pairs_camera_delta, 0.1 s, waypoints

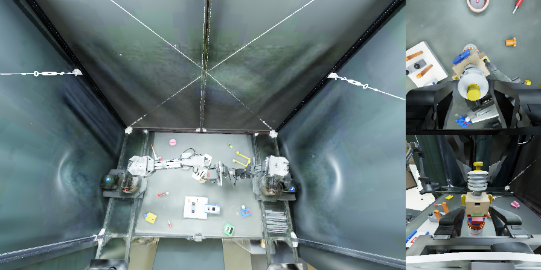R 19 253 1087, -100 3 -5, -5 -90 43, 52. L 5 224 1022, 1 41 91, 51 -79 35, 40. Camera 1252, 3 -43 -90

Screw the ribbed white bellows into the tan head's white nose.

R: position x=+0 y=+0 z=+0 rotation rx=-0.2 ry=-0.1 rz=+0.0 grip=-12 | L: position x=-1 y=+1 z=+3 rotation rx=-0.1 ry=-1.4 rz=+0.7 grip=-11
